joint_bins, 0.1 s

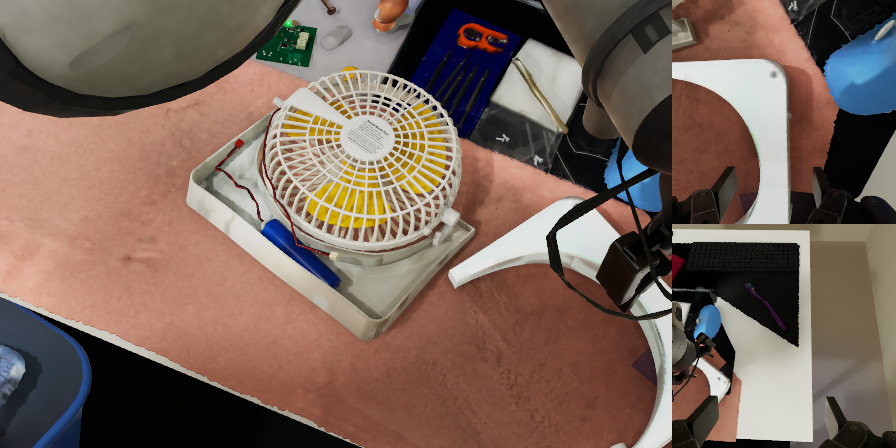R joints -7 -64 -6 -162 -1 126 -9, 348 -368 401, 47 -2 -88, -3 -100 0, 88. L joints -34 37 -11 -106 11 141 -104, 456 -137 45, 1 2 -100, 79 -61 -1, 66. Camera -3 0 737, 51 13 -85, 33 -94 5

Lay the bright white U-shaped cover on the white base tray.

128 128 128 128 128 128 128 255 127 129 129 128 128 129 128 190
